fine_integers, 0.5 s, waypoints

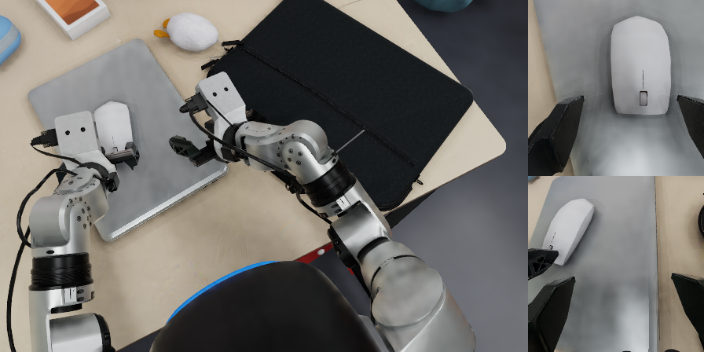R 393 -63 65, 71 37 -60, 20 -92 -33, 80. L 433 77 54, 69 -20 -70, -26 -97 2, 79. Camera 50 1 695, 33 -18 -93, -48 -88 0
39307,-6312,6519,-25044,-619,-11316,7980,43264,7723,5388,27703,-3581,11615,7885

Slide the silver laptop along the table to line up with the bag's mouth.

39499,-5834,5863,-24994,-931,-11577,7980,39115,10717,6261,25711,-2020,11631,7980
